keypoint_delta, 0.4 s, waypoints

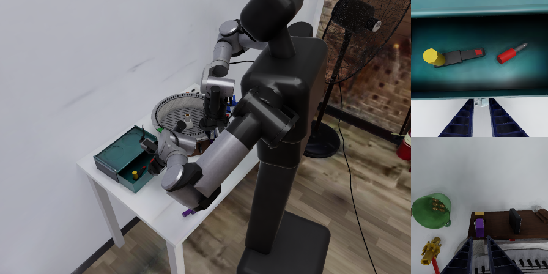R 35 933 960, 0 100 2, -96 0 -28, 21. L -200 1004 833, -41 86 30, 59 0 81, 22. Camera 1044, 0 70 72, 100 -1 0

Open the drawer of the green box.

R500500500496500498505500501 L514501488487500481513500516
